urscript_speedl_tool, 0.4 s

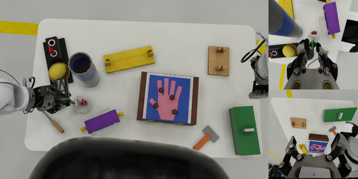R 409 850 212, 15 99 1, 2 0 -100, 123. L -253 944 154, 60 79 9, 16 0 -99, 21. Camera 1092, 0 98 20, 100 0 0

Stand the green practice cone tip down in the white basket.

speedl(in_tool([0.000, 0.000, 0.000, 0.00, 0.00, 0.00]), a=5) # right
rq_move(0) # right
speedl(in_tool([-0.009, 0.004, 0.018, -0.03, 0.00, 0.03]), a=5) # left
rq_move(217) # left
